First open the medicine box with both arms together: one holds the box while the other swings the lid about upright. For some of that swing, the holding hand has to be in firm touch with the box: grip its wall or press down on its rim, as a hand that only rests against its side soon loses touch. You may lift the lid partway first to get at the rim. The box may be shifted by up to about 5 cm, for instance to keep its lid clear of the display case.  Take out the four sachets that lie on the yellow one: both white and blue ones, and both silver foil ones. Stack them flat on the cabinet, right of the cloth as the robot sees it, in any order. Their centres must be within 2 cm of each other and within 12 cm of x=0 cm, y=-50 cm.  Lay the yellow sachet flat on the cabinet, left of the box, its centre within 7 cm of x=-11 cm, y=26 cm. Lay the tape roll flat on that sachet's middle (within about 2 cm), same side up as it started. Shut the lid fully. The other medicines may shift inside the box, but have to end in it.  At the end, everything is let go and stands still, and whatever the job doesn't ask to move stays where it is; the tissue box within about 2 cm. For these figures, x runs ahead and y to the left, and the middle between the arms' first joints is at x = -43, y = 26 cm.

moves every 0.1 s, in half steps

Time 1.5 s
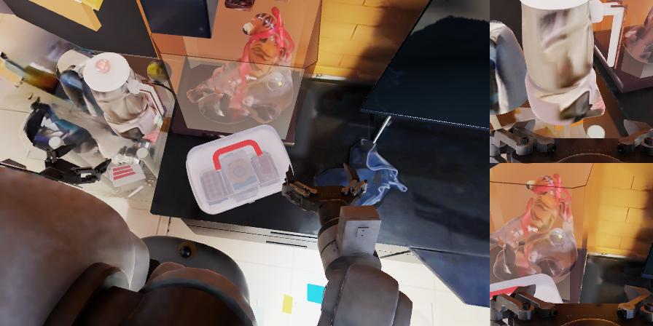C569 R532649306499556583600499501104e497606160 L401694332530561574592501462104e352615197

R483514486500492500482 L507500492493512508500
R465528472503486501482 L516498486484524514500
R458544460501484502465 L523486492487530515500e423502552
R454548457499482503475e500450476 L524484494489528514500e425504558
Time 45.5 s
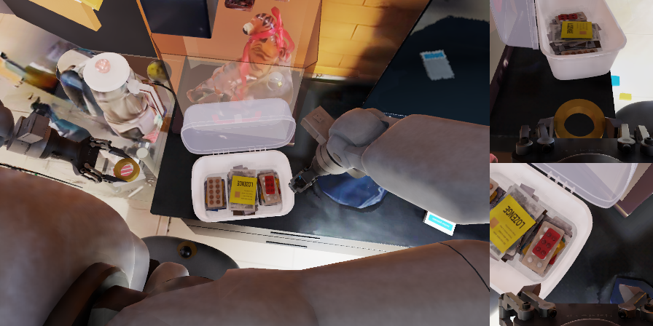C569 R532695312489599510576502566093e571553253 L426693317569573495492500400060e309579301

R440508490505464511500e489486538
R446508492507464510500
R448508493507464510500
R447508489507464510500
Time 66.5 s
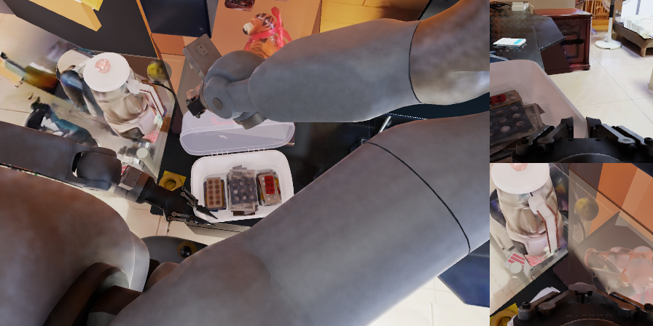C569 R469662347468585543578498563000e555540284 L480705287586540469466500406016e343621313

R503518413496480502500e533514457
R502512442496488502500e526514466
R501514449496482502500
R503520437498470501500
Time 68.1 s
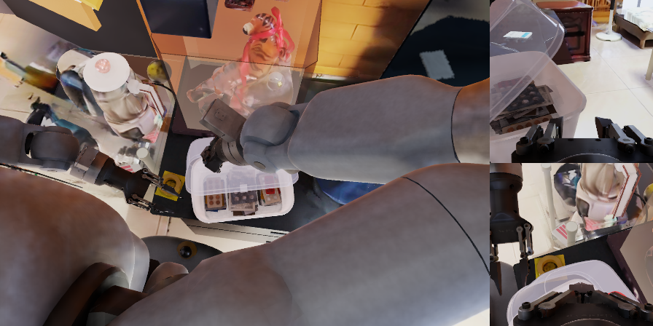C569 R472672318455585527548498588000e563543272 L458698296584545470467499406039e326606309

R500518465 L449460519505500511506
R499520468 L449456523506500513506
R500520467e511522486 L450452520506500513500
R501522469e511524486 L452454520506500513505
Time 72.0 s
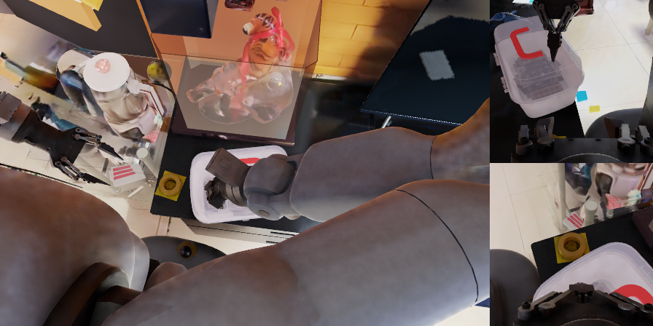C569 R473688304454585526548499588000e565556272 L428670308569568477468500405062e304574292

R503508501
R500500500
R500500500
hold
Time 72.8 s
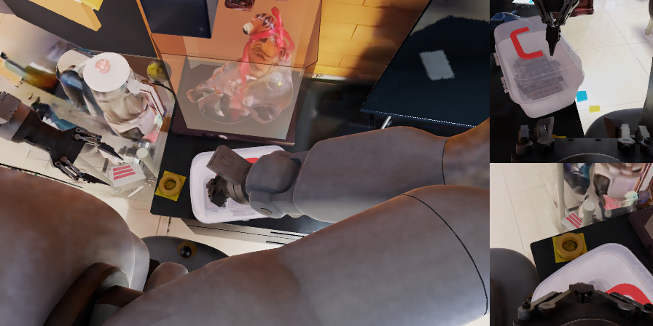C569 R474685304455586526548499588000e566554269 L428670308569568477468500405062e304574292

R535416491501500502526
R544416491501500502540e529466351
R541420493501500502532e522492334
R522452501503502503521
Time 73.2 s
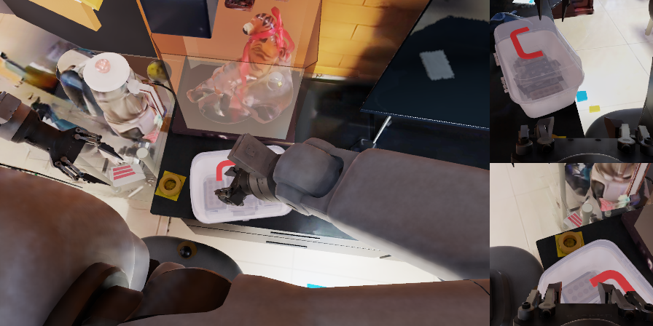C569 R484668301455586525548500588047e572547241 L428670308569568477468500405062e304574292

R501480508505500502508
R496496500
R496498500
R496498500
R496498500
R496498500
R497498499
R498496501
R496498500
R496498500
R497498499
R496498500
R496498500
R496496502
R498496501
R497498499
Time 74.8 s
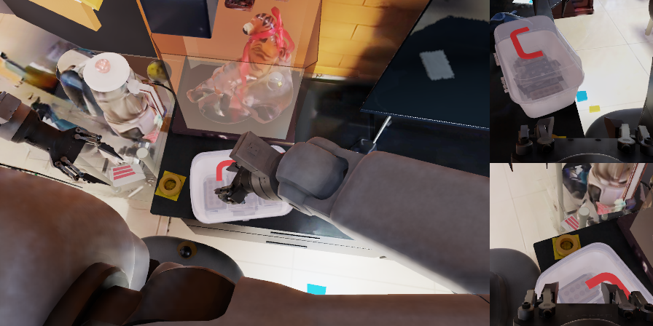C569 R484667302454585526548499588051e572547237 L428670308569568477468500405062e304574292

R496498500
R496498500
R497498499
hold
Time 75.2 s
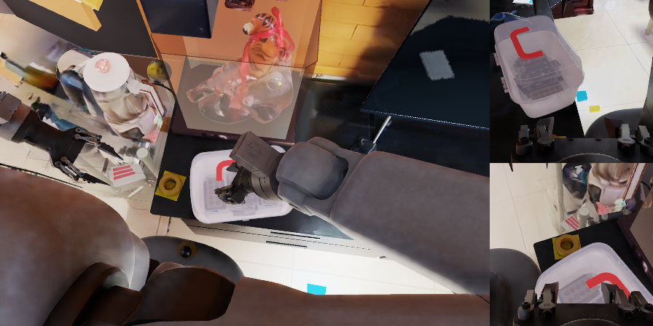C569 R484667302454585526548499588051e572547237 L428670308569568477468500405062e304574292

hold
R496498500
R496498500
hold
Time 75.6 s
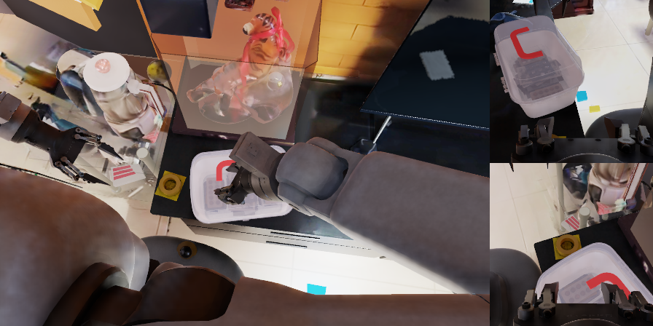C569 R484667301454585526548499588051e572547237 L428670308569568477468500405062e304574292

hold
hold
hold
hold
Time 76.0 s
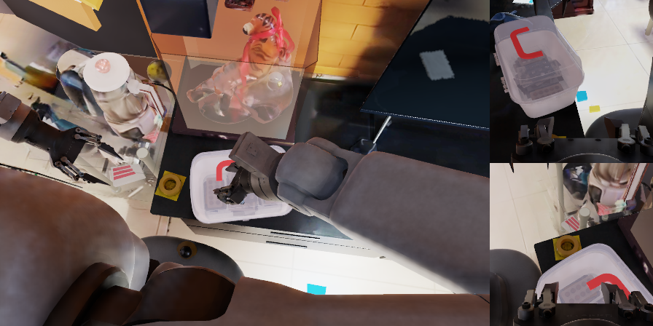C569 R484667301454585526548499588051e572547237 L428670308569568477468500405062e304574292

done
